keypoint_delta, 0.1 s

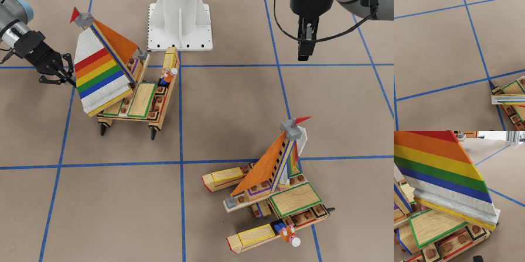R -359 700 467, 66 63 -41, -62 14 -77, 1. L 264 437 407, 29 96 -5, -20 0 -98, 46. Camera 816, 4 91 41, 100 -5 0

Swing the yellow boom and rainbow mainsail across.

R523516484498501497503499504 L500500500499500496501500505
